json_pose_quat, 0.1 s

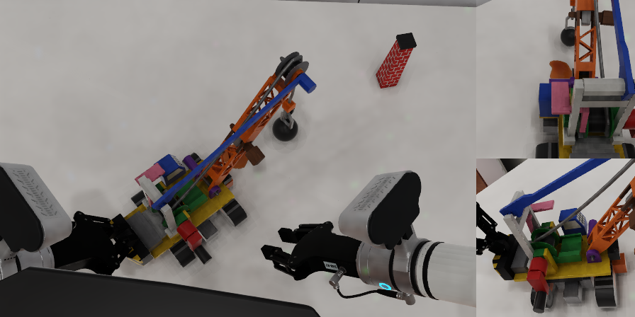R 244 -98 85, 31 66 -69, 67 -66 -33, 31. L 261 109 98, 36 -50 -79, -80 -60 2, 12. Camera 97 -34 756, 38 -2 -93, -4 -100 0
{"right": {"position": [0.244, -0.098, 0.085], "rotation": [0.284, -0.870, -0.296, -0.273], "gripper": 0.031}, "left": {"position": [0.261, 0.109, 0.098], "rotation": [0.153, 0.847, -0.421, 0.288], "gripper": 0.012}}

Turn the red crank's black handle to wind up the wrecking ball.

{"right": {"position": [0.209, -0.057, 0.092], "rotation": [0.317, -0.889, -0.246, -0.222], "gripper": 0.030}, "left": {"gripper": 0.000}}
